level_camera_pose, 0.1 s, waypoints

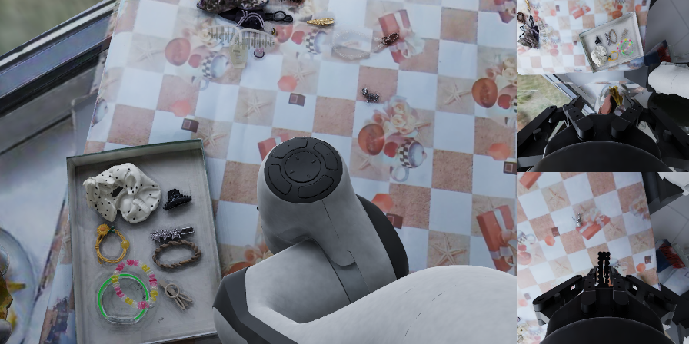R 58 853 182, 6 100 -4, -44 -1 -90, 25. L -334 624 300, -1 100 3, -18 2 -98, 85. Camera 952, 0 94 35, 100 0 0
R514713296506600496456499410025 L417656325499600503482502402085

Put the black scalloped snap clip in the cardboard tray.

R488716304502600496470496405000
